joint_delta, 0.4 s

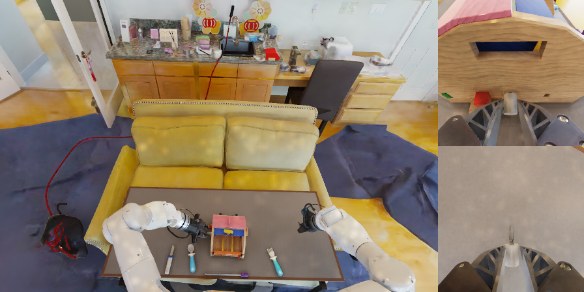R joints 22 -22 -54 -86 75 36 20, 456 -404 277, 28 10 -95, 52 -85 6, 15. L joints -13 -56 71 -83 -77 -29 -32, 403 97 252, 1 -72 -70, -100 0 -1, 15. Camera -59 54 1451, 67 1 -74, 5 -100 3

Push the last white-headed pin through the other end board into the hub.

R467463541463429484538485 L500500500500500500500485
